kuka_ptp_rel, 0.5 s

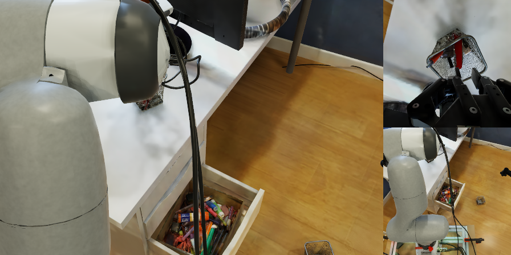R joints 3 29 2 -108 5 152 -4, 699 65 139, 25 8 -97, -9 99 6, 26. Camera -94 -152 900, 62 6 -78, 10 -99 0

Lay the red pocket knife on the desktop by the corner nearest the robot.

PTP_REL {A1 0.07, A2 5.04, A3 0.08, A4 2.58, A5 -0.10, A6 2.46, A7 0.23}
GRIP(26.1)
